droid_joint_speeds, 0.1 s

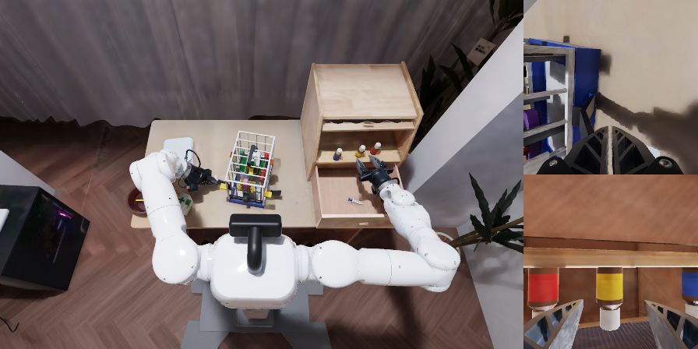R joints 12 3 -47 -88 -95 22 -18, 488 -450 208, 93 27 -25, -28 96 0, 53. L joints -6 -66 88 -62 28 -32 56, 447 194 45, 0 -71 -71, 1 71 -71, 0. Camera -173 -10 1274, 48 -1 -88, 1 -100 1

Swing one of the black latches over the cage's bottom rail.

[0.00, 0.00, 0.00, 0.00, 0.00, 0.00, 0.00, 0.38, -0.29, -0.03, 0.00, -0.38, -0.07, 0.05, -0.18, 1.00]
